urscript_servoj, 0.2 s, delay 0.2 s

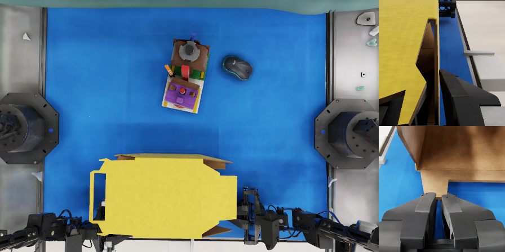R joints 55 34 44 58 -66 -10, -237 -109 17, -3 96 -29, 100 3 0, 0. L joints -65 35 41 -65 -81 13, -267 133 64, 0 -100 -7, -100 0 0, 3. Camera 3 -3 722, 2 0 -100, 2 -100 0
servoj([0.9654, 0.5923, 0.7647, 1.0105, -1.1530, -0.1789]) # right
rq_move(255) # right
servoj([-1.1330, 0.6114, 0.7111, -1.1406, -1.4140, 0.2217]) # left
rq_move(245) # left

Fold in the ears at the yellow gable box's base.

servoj([0.7895, 0.6843, 0.8117, 0.5521, -1.4204, -0.0217]) # right
rq_move(253) # right
rq_move(255) # left
